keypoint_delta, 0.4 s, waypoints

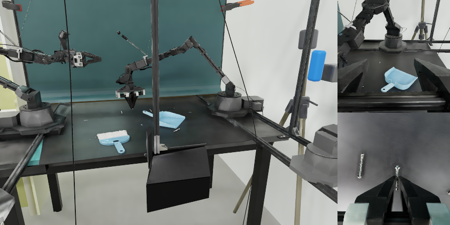R -201 393 1275, 1 100 -2, 89 -1 46, 3. L -307 117 1086, 97 0 24, 24 -3 -97, 65. Camera 425, 0 32 95, 100 0 0

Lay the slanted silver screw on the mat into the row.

R487503493500499506494499498 L500500500500500500500500500
